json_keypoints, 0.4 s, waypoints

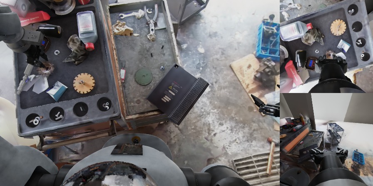R 302 -471 180, 77 29 -57, 36 -93 2, 102. L 438 394 56, -1 0 -100, -100 8 1, 34. Camera 101 -27 868, 25 1 -97, 2 -100 0
{"right": {"points": [209.7, -505.7, 249.3, 279.3, -414.2, 179.4, 323.8, -527.6, 181.3]}, "left": {"points": [438.8, 393.9, 176.1, 410.6, 395.9, 56.4, 464.6, 391.6, 55.9]}}

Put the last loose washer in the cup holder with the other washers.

{"left": {"points": [521.1, 382.3, 156.5, 495.1, 389.2, 36.4, 548.0, 374.9, 36.6]}}
